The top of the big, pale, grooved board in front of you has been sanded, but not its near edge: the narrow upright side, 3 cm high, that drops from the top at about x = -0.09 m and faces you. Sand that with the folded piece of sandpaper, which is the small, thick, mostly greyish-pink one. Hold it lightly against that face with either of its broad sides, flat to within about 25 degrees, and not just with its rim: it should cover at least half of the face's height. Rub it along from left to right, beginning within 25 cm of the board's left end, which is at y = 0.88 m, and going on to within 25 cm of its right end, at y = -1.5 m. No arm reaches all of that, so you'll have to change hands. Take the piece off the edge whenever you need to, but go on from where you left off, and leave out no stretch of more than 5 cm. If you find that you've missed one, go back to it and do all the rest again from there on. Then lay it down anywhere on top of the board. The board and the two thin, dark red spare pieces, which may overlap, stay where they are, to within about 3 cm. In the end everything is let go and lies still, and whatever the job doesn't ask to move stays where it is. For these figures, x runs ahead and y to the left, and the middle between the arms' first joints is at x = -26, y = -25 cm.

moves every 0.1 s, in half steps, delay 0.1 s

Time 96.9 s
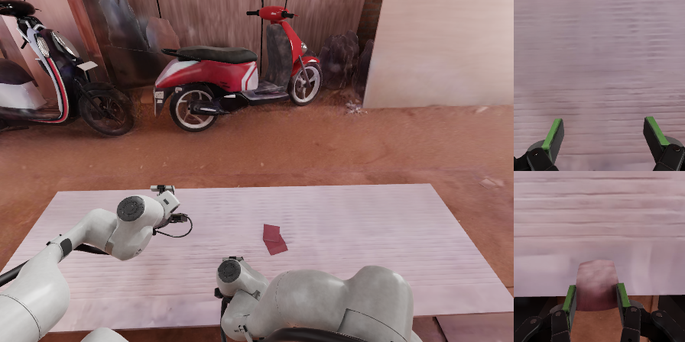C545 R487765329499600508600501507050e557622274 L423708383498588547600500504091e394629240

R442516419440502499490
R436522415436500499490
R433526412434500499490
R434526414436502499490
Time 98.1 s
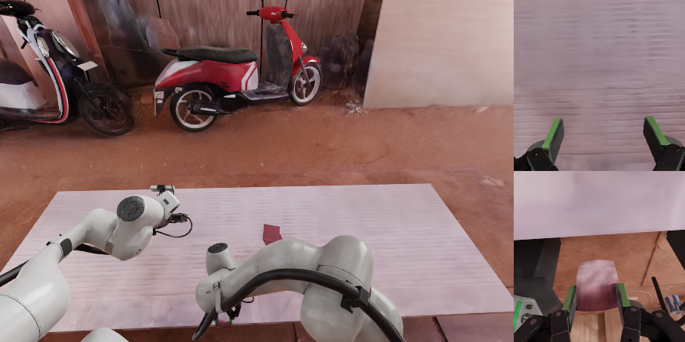C545 R479770307504589455600498504050e549627294 L423708383498588547600500504091e394629240

R462498462474500505490
R462498462474500505490
R464498466476500505490
R467498472480500503490
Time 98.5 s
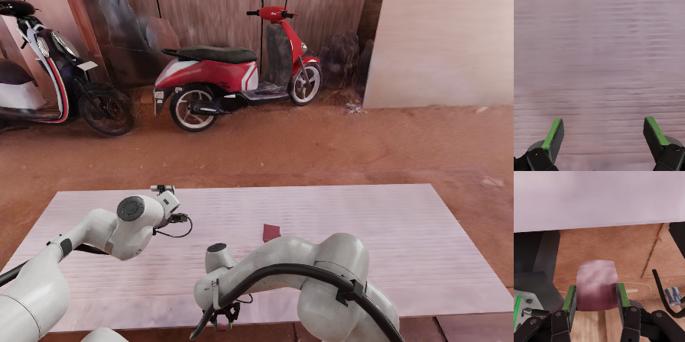C545 R478770304504586450600498504050e548628296 L423708383498588547600500504091e394629240

R469496476482500503490
R469496480484500505490
R471494480486500505490
R471494480486500505490
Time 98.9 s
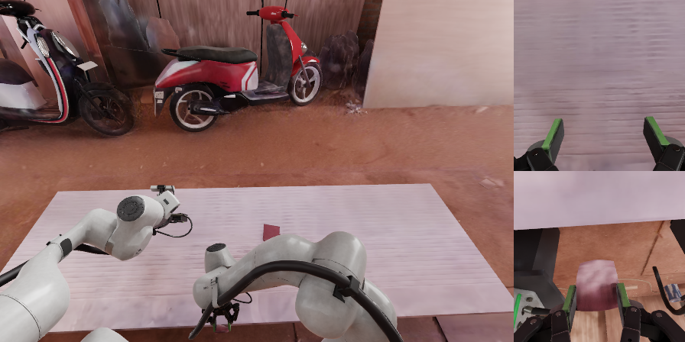C545 R477771303504585447600498504050e547629298 L423708383498588547600500504091e394629240

R475496485488500503490
R481500489492500502490
R488502493
R496502496
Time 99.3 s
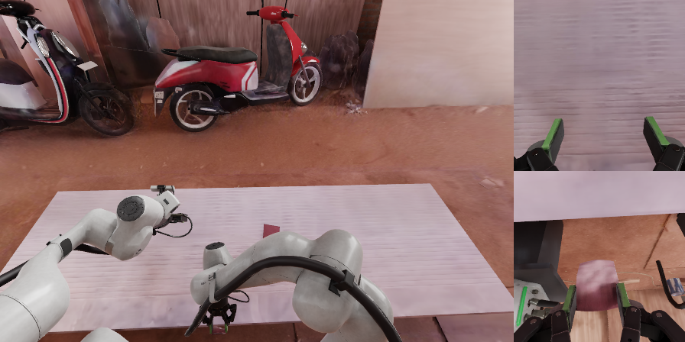C545 R474770301502582443600500504050e546630300 L423708383498588547600500504091e394629240

R500500496
R502496498
R502496500
R504496500
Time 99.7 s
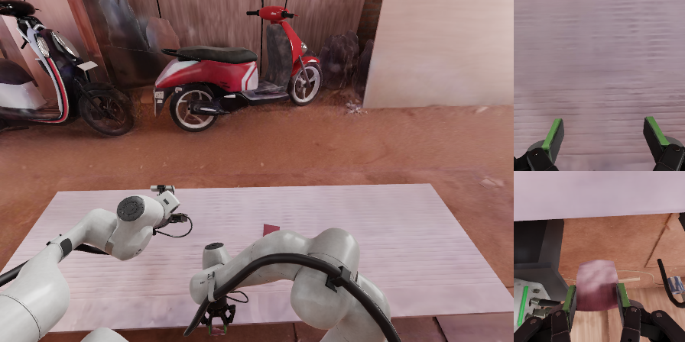C545 R473770301502581442600500504050e546631301 L423708383498588547600500504091e394629240

R504496502
R504496502
R504496502
R504496502
R504496502
R504496502
R506496502
R506498500
R506500498
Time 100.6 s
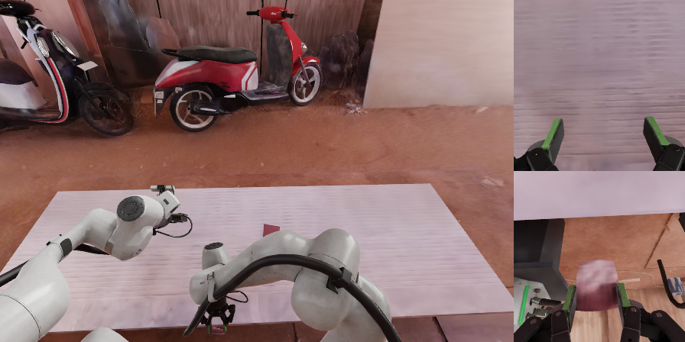C545 R473770301502582443600500504050e546630301 L423708383498588547600500504091e394629240

R506502496
R506502496
R504502498
hold
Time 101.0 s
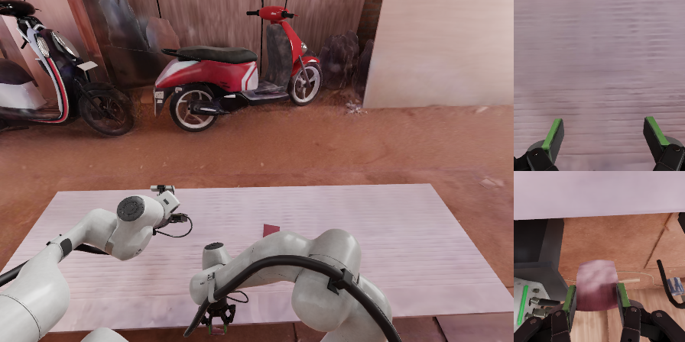C545 R473770301502582443600500504050e546630300 L423708383498588547600500504091e394629240

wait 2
R502520502
R502540502
R504568504
R500594504
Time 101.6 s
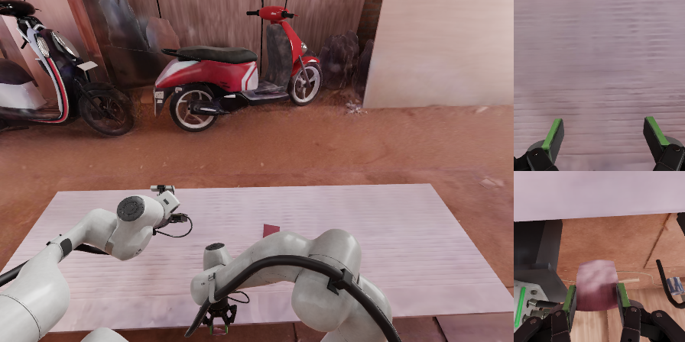C545 R475771301503582443600499503050e546630301 L423708383498588547600500504091e394629240

R500606508
R501612512
R507590520496494502490
R509566528496494504490
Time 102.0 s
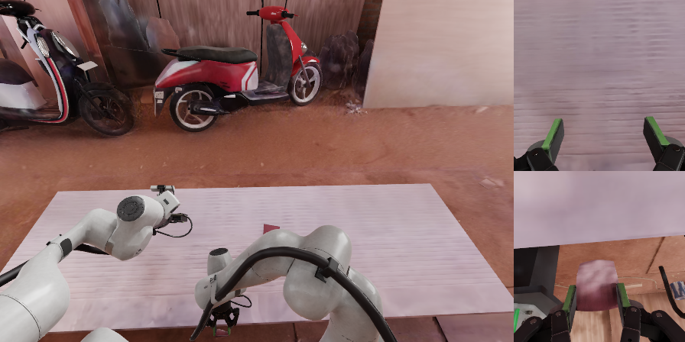C545 R477782301502583444600498501050e543634306 L423708383498588547600500504091e394629240

R504542532498494504490
R502526534500494504490
R502520530500492504490
R507520528500492504490
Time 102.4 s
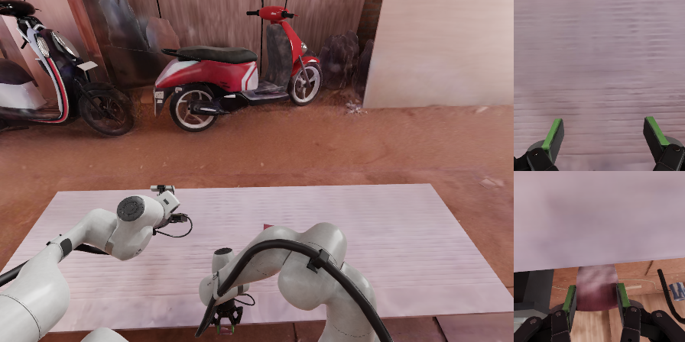C545 R480786304502582443600498500050e541636310 L423708383498588547600500504091e394629240

R515518527498492504490
R522518529498492504490
R533516528498492504490
R543516526498492502490
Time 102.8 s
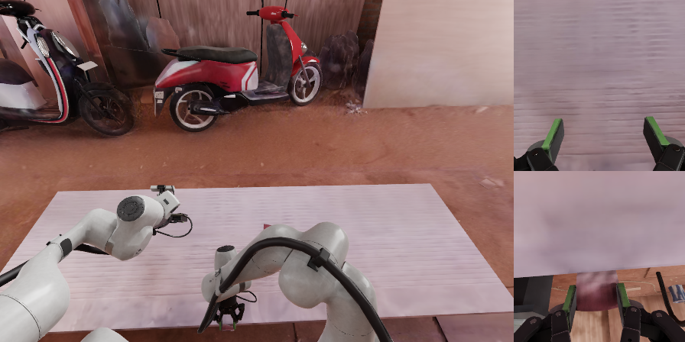C545 R481786307501582443600499501050e542637311 L423708383498588547600500504091e394629240

R555516527500494502490
R562514531500494502490
R574510534502494502490
R582506538504494502490
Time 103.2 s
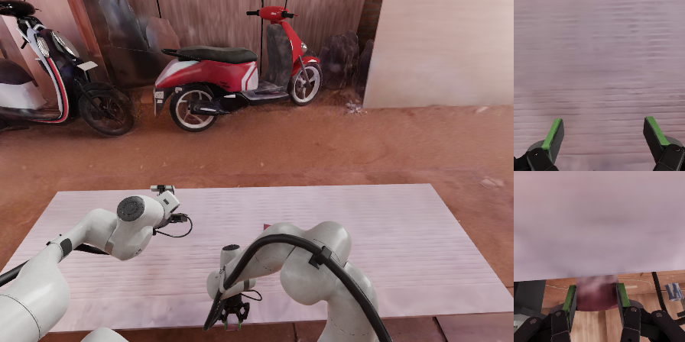C545 R487788308502581441600499501050e544636312 L423708383498588547600500504091e394629240

R584504538506494502490
R580500540506494502490
R570500540508494502490
R552498539508494502490
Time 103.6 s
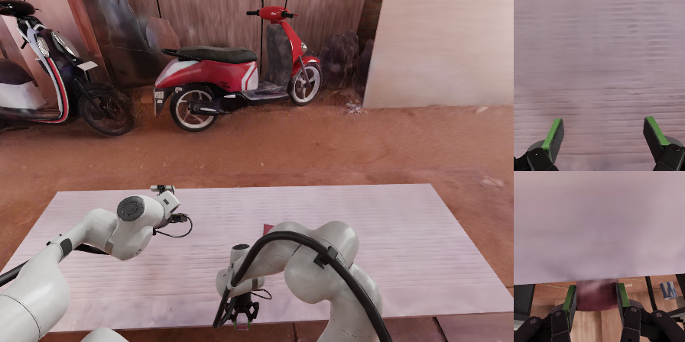C545 R497788308502580440600499502050e547635312 L423708383498588547600500504091e394629240

R546500540508496502490
R542500540508496502490
R540500540508496502490
R540500540508494502490
